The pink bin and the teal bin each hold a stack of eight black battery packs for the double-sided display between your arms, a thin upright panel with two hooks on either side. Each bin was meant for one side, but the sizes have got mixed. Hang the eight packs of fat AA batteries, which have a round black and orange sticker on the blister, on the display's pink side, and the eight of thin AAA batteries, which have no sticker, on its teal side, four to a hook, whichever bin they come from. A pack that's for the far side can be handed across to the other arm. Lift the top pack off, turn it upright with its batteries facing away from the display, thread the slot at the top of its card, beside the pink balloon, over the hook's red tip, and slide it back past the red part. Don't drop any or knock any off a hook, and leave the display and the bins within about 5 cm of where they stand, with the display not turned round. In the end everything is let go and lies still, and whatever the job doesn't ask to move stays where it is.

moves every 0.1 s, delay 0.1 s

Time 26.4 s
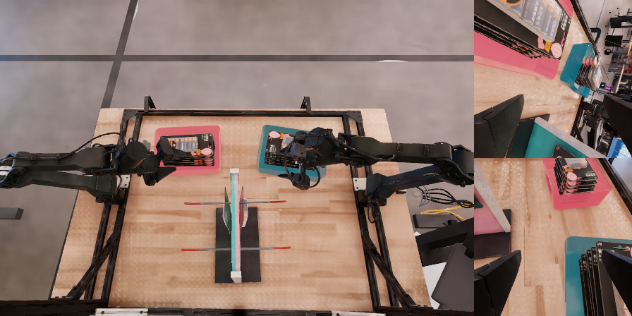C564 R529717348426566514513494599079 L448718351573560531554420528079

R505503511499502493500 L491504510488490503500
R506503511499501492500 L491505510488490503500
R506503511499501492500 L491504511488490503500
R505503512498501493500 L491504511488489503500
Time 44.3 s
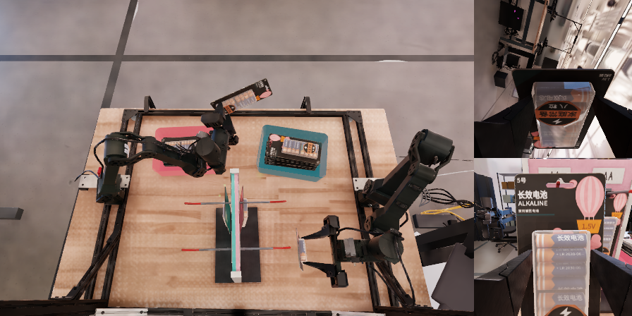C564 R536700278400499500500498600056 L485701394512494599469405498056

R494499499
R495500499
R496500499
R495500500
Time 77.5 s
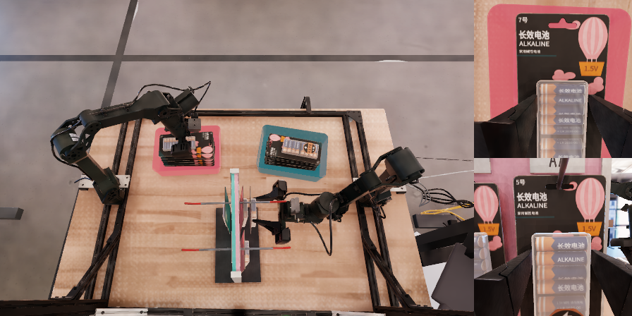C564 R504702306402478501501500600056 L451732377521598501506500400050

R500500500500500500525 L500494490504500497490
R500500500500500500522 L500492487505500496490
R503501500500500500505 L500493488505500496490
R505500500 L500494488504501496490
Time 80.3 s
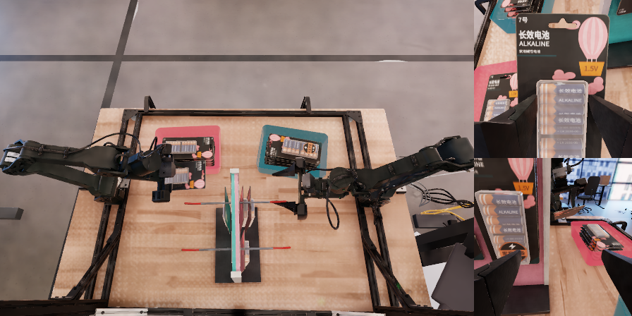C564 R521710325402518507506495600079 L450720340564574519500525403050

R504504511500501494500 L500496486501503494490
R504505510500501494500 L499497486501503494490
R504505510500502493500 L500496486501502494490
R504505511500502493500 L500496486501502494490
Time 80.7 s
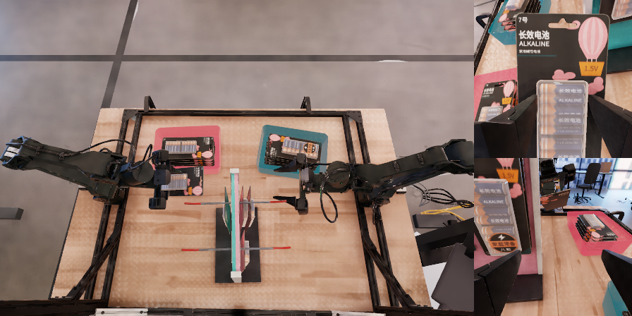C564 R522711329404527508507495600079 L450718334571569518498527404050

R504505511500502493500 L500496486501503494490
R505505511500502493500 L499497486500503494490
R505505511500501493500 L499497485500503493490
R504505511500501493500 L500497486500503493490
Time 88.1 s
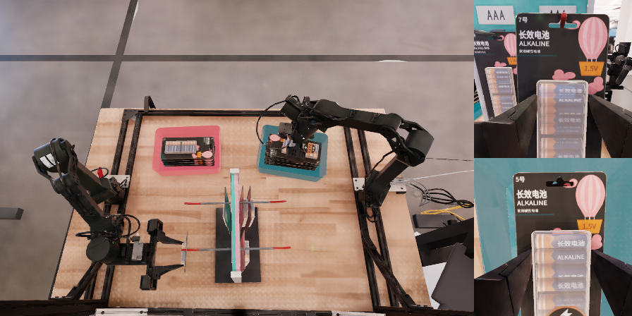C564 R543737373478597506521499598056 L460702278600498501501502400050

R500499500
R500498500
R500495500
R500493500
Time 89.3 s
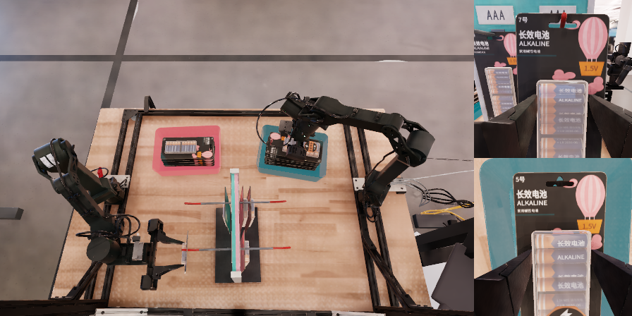C564 R543733373478597505522500598056 L460702278600498501501502400050

R499495501
R499494501
R499493501
R500494501
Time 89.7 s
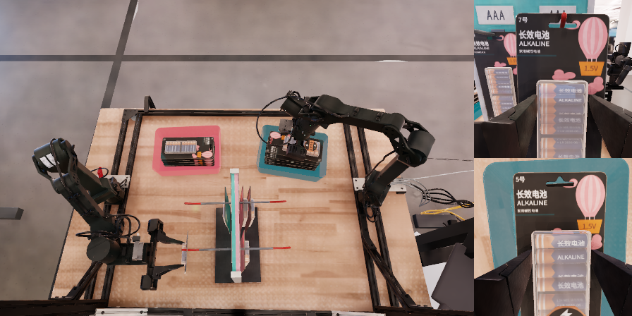C564 R543731373478597505522500598056 L460702278600498501501502400050

R499493501
R499495500
R499497500
hold
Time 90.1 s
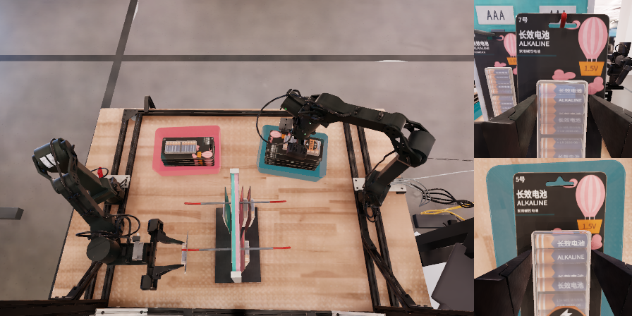C564 R543730373478597505522500598056 L460702278600498501501502400050

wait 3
R500496498501500502490 L502501499
R500494494503499503490 L504502499501499501490
R500494491504500504490 L509502500501499499490
R500495490503500504490 L513503500
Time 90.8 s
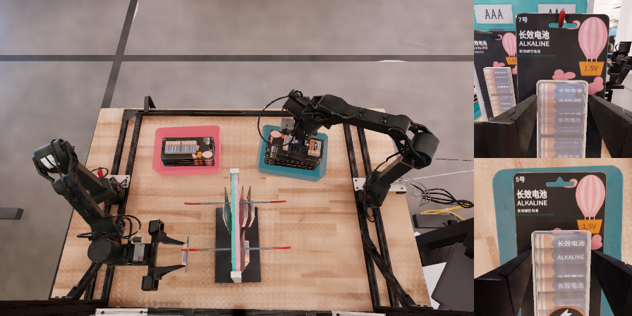C564 R543728372475597508521498598056 L461702277600499501501502400050

R500494490503500505490 L515502501500500497490
R499496493502500503490 L510501500
R500497493502499503490 L510500501500500497490
R500497492502499503490 L513501500500500497490
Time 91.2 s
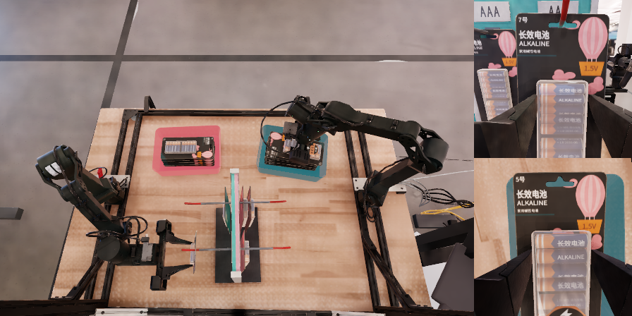C564 R542726368470595511521495598056 L466703278600496502502502400050

R500496492503500504490 L516500500500500496490
R499496492503500504490 L514500500500500496490
R500497491502500503490 L514501500500500496490
R500497491502500503490 L514500501500500496490
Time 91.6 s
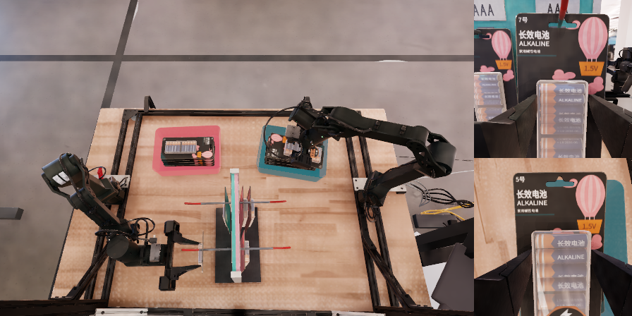C564 R542724365465593515521493597056 L472703277600490501502502400050

R500497491502499504490 L515500501501500497490
R499497492502499504490 L514501500501500497490
R500497491502499503490 L514501500500500497490
R500497490502500503490 L515501501500500496490
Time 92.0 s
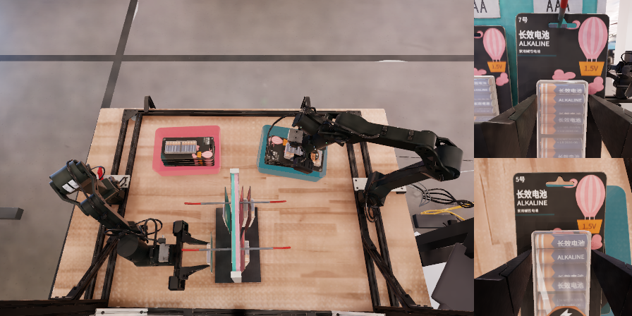C564 R542723361461590517520491598056 L477703278599486501502503400050

R500498490502500504490 L515500501500500496490
R500498491502500504490 L514500501500500496490
R500498491502499503490 L514501500
R500497492502499504490 L515501500500500498490
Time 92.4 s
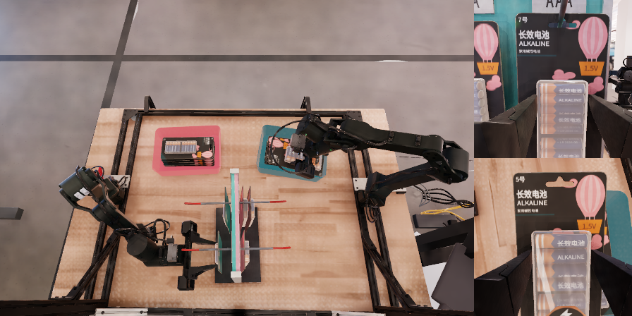C564 R542722357456588519520489597056 L483704278598481501502502400050

R500497491502499504490 L514501500500500498490
R499498491501499504490 L508500501501500498530
R500497491501499504490 L503500501501500499530
R500498491502499503490 L500501501500499500526
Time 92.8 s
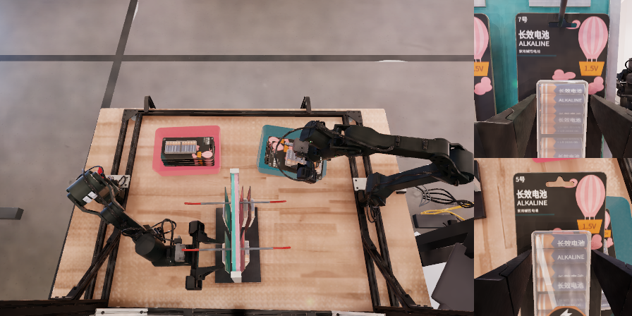C564 R542721354452585520519488597056 L487704278598479501502502400053

R500498490502499503490 L500501500500500501507
R500498491501499504490 L498501500
R500497491501499504490 L495501500
R499497490502499505490 L490501500
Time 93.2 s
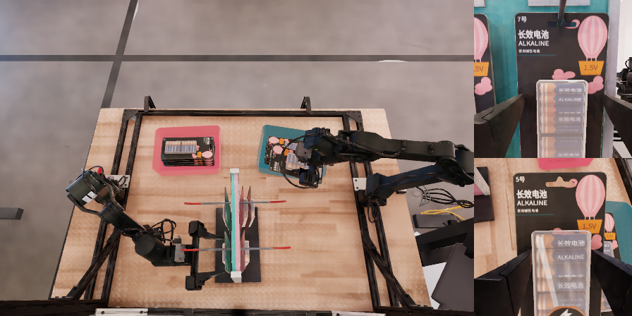C564 R542720350447582521518486597056 L487704278598479501501503400079

R499497489502499505490 L486500500
R500497489501499505490 L485500501500499502500
R500497492501499504490 L489501501
R500498493501499503490 L492503505501500504500
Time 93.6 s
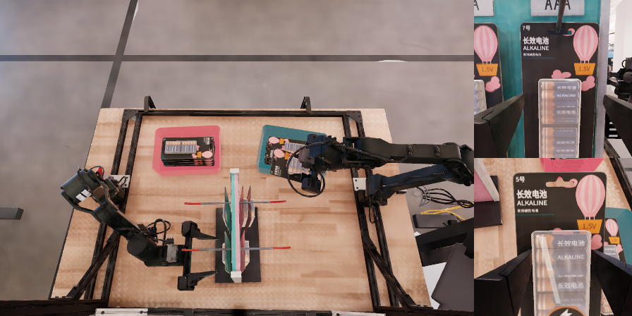C564 R541719346441578522518485597056 L482703277598480501502503400079

R499498492501499504490 L493504510502501506500
R500498490501498504490 L492505512502501507500
R500498490501498504490 L492505512502501507500
R500497491501499504490 L493505512502500506500
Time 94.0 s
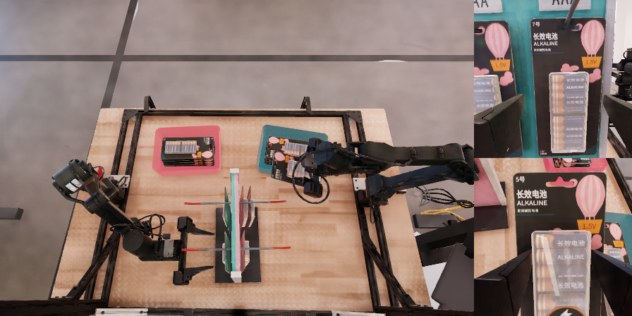C564 R541718342437574522516485597056 L479705281599487500501505400079

R499497491501499504490 L495505513502500506500
R500497491501498505490 L495505514502500506500
R500498491500498504490 L495506514502500506500
R500497491500499504490 L495505513502500506500
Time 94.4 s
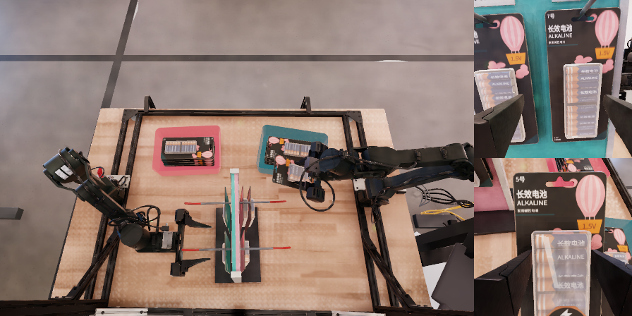C564 R541717339432570522515484598056 L477706286600495499500508400079

R500497490501499505490 L495506513502500506500
R500498490501498505490 L496506514502500506500
R499498491500498504490 L496505514501500506500
R499497491500498504490 L496505514501500505500
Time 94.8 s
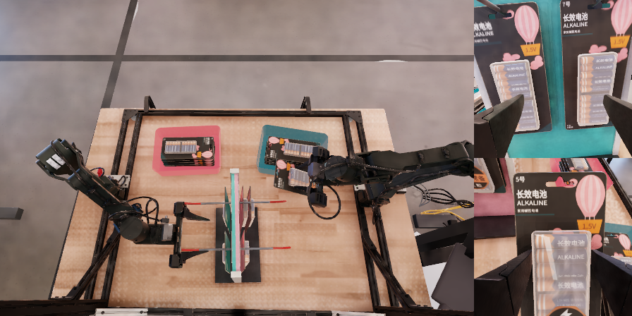C564 R541716335428566521514484598056 L475708291600502499499510401079

R500497491501499504490 L495505514502500505500
R500497491501499505490 L496505514502499506500
R500497491500498505490 L496505514501499506500
R500498491500498504490 L496506514501499506500
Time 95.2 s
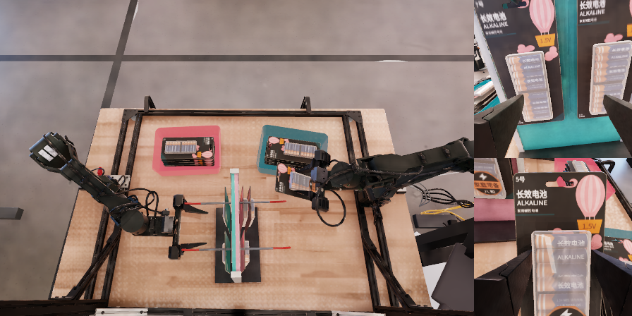C564 R541715331423561519512484598056 L474710297599511500499513401079

R500497490500498504490 L496505514501500505500
R500498490500498504490 L496506514501500505500
R500498491500499505490 L496506513501499505500
R500498491500499505490 L496505514501499506500
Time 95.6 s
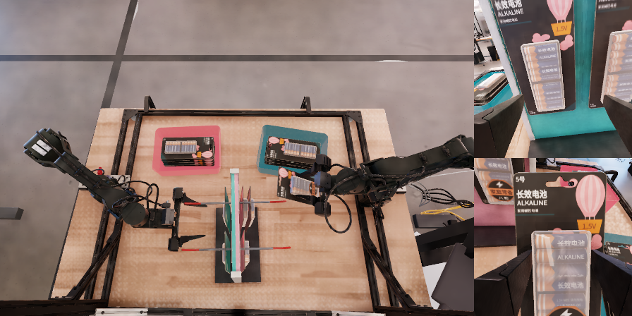C564 R541714327420557517510485598056 L472711302599517500498514401079

R500497491500498504490 L496505515501499506500
R500497490500498504490 L496505514501499506500
R500497491500498504490 L496505512501499506500
R500497491500498504490 L496505513501499506500
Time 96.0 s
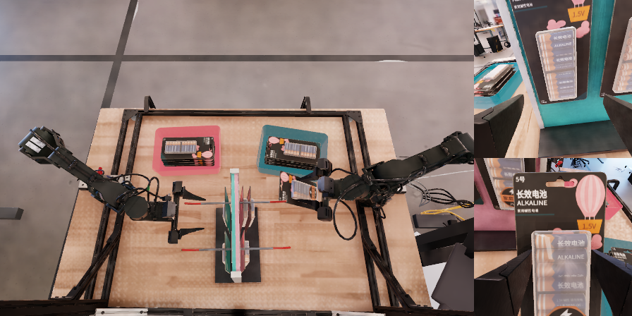C564 R540713323416551515509485599056 L471713308597526502498515401079

R500497491500498505490 L496504514500499505500
R500498490500498505490 L496505515500499506500
R500497491500499504490 L496505514500499506500
R500497491500499504490 L496505514501499506500
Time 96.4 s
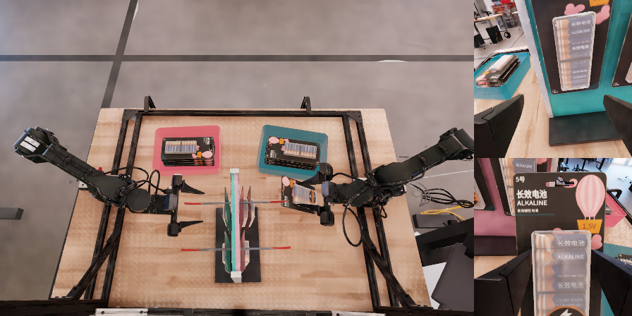C564 R540712319412546513507485599056 L469715314594533504498516401079

R500497491500499504490 L496504513501498506500
R500497490500498504490 L496505514501498506500
R500497491499498504490 L496505514500499506500
R500498491499498504490 L496504513500499506500
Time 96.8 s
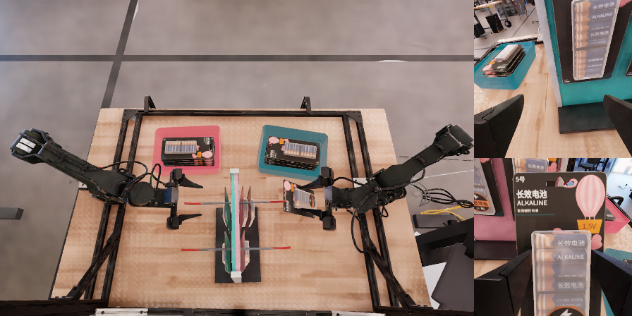C564 R540710315409541511505485599056 L468717319591541506499517401079

R500498490500499504490 L496504513500499506500
R500497490500499504490 L496504514500498506500
R500497491500499504490 L496505514500498506500
R500498491499498504490 L495505513500499507500
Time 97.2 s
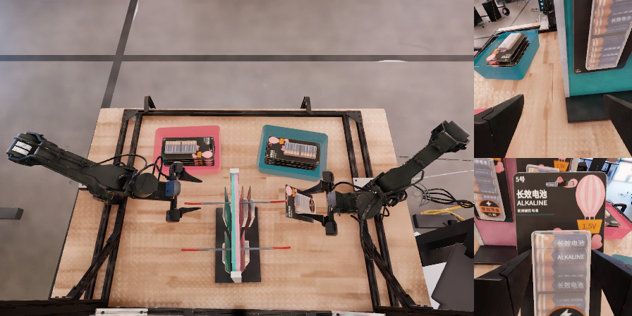C564 R540709312407536509504486599056 L466719325587548507499516401079

R500498491499498504490 L496504514500499507500
R500497490500499504490 L495504514500499507500
R500497491500499504490 L495505513500498506500
R500498491500499503490 L495505513500498506500
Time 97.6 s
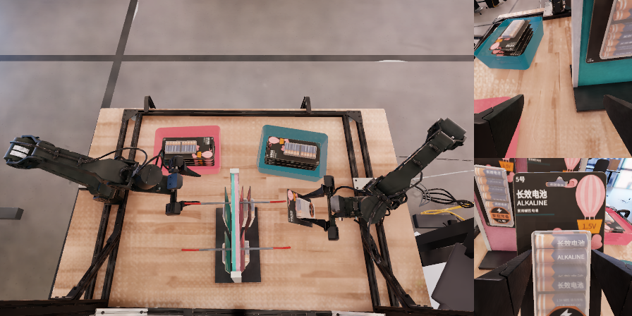C564 R540708308405530506502487599056 L464720330582556509500516401079

R500498491500499503490 L496505514500498507500
R501497490499499504490 L496505514500498507500
R501498490499499503490 L495505513500499507500
R500498491499499503490 L495505513499499507500
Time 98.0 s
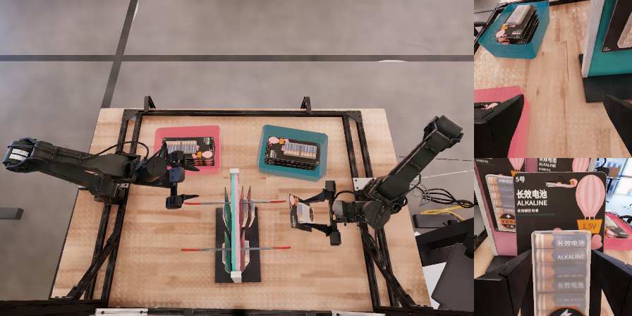C564 R540707304403526504501488599056 L463722336577563511501516401079

R500497491500499503490 L495505514499498507500
R500497490500499503490 L495505514499498507500
R500498491500499503490 L495504513500499507500
R500498491499499503490 L495505513499499507500
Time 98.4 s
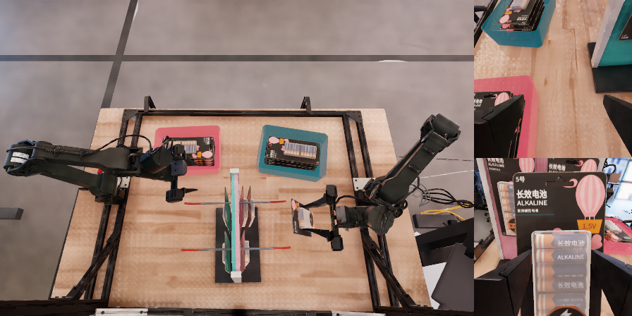C564 R540706300402522503500488599056 L461724341570570512502516401079

R501498490499499503490 L495505514499498507500
R501498490499499503490 L495505514499498507500
R500498491500499503490 L495505513499498506500
R500497491499499503490 L495505513499499506500
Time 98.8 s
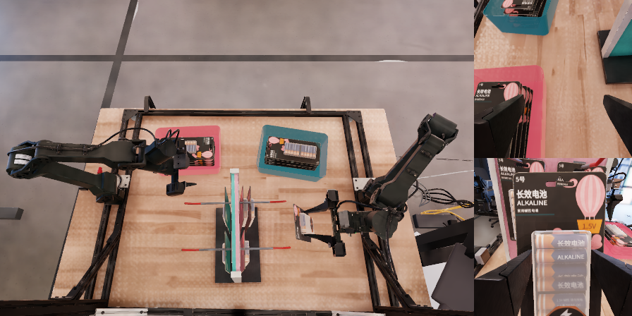C564 R540705296402518500499490599056 L459725347563576513503515401079

R500497491499500503490 L495505513499499507500
R501498490499499503490 L495504514499499507500
R500498490499499503490 L495504513498498506500
R500498490500499503490 L495505513498499506500
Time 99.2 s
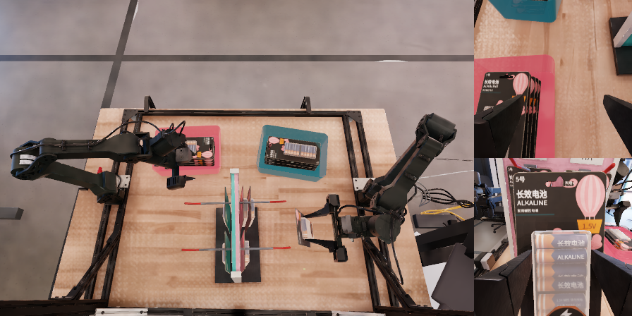C564 R540704292401513499498491600056 L457727352556582513503514401079

R500497491499500503490 L495505513498499507500
R500497491 L495505513498499507500
R500497491499500502490 L495504513498498506500
R500497490499500503490 L495504513498499506500
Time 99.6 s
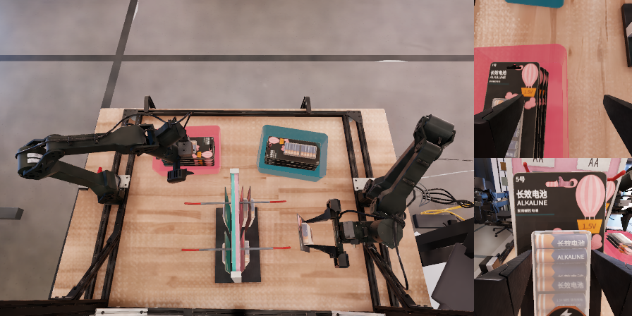C564 R540703288401510499498492600056 L455729358549587512504511401079

R499498490499500503490 L495504513498499506500
R499498491499500503490 L495505513498499507500
R499498491 L495504513498499506500
R499497491499500502490 L495504513498499505500
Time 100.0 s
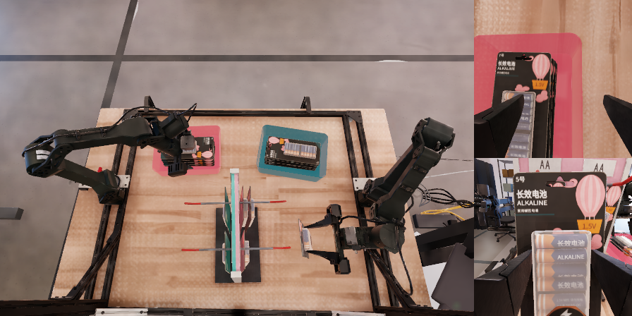C564 R540702285400506498498493600056 L454730363541591510504509401079

R499497491498500502490 L496504512498499505500
R498498493499500502490 L496504510498499505500
R498498493499500502490 L496503509498500505500
R499498494 L496503508498500504500
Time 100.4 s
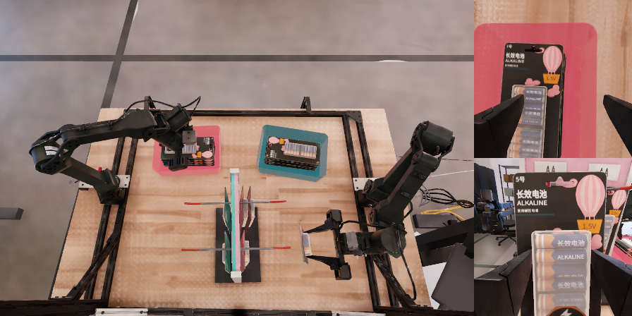C564 R539701281400503498498495600056 L452732368535593508505507400079

R499498496499501501490 L497502506499500503500
R498499496499501502490 L498502505499500503500
R498499496 L498503506499500503500
R498498496 L497503507499499503500
